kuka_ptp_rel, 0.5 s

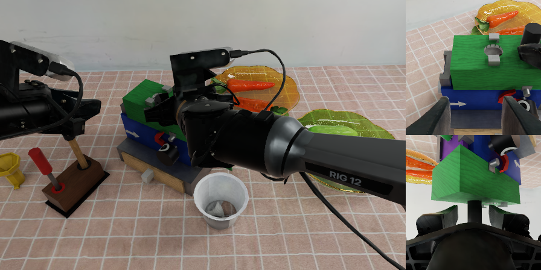R joints 52 114 -89 -72 35 88, 438 64 192, 86 22 -46, -24 97 1, 51. L joints 6 72 -51 -69 35 82, 366 210 247, 75 -45 -48, -52 -86 0, 36. Camera 13 19 529, 70 1 -71, -1 -100 -3

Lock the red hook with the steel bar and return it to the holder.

R: PTP_REL {A1 1.02, A2 -6.34, A3 2.30, A4 5.04, A5 2.36, A6 -5.79}
R: GRIP(52.3)
L: PTP_REL {A1 -0.16, A2 -3.02, A3 -4.15, A4 22.61, A5 4.13, A6 -28.21}
L: GRIP(42.0)
